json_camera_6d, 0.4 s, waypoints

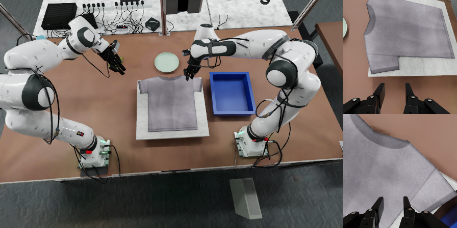R 123 -244 1184, -16 61 78, 81 -38 46, 36. L -303 -270 1099, 50 55 67, -2 78 -63, 37. Camera 1193, 0 -38 -93
{"right": {"position": [0.123, -0.244, 1.184], "rotation": [-0.571, -0.699, 0.429, 0.805, -0.376, 0.458], "gripper": 0.036}, "left": {"position": [-0.303, -0.270, 1.099], "rotation": [0.868, -0.301, -0.395, -0.015, 0.779, -0.627], "gripper": 0.037}}

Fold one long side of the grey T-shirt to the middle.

{"right": {"position": [0.145, -0.185, 1.165], "rotation": [-0.251, -0.873, 0.419, 0.964, -0.186, 0.189], "gripper": 0.036}, "left": {"position": [-0.362, -0.248, 1.037], "rotation": [0.762, -0.240, -0.602, -0.095, 0.877, -0.470], "gripper": 0.036}}
